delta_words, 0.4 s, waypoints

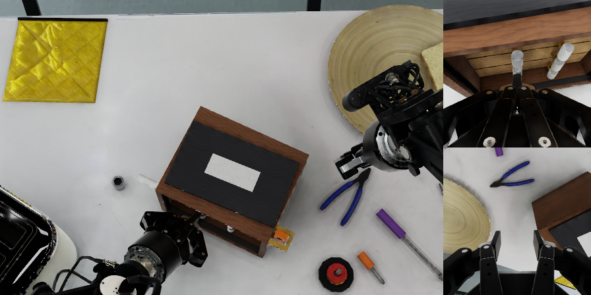R 210 959 328, -13 96 23, -86 0 -51, 47. L -47 1119 263, 43 67 61, 81 1 -59, 0. Camera 1175, 0 94 33, 100 0 0

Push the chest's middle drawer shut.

R ccw 1 open 1 L left 3 up 2 near 8 tipaway 0 open 30
